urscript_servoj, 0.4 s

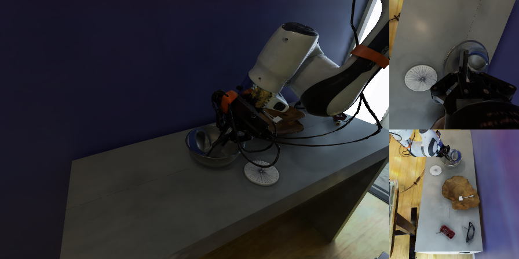R joints 38 34 -1 -118 -35 176 144, 513 444 94, 34 22 -91, 88 26 40, 18. Camera 138 763 436, 74 -43 -53, -51 -86 -2
servoj([0.6712, 0.5946, -0.0210, -2.0529, -0.6034, 3.0705, 2.5147])
rq_move(202)

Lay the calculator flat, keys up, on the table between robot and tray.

servoj([0.5098, 0.3794, 0.1660, -2.1323, -0.4958, 2.9290, 2.3588])
rq_move(255)
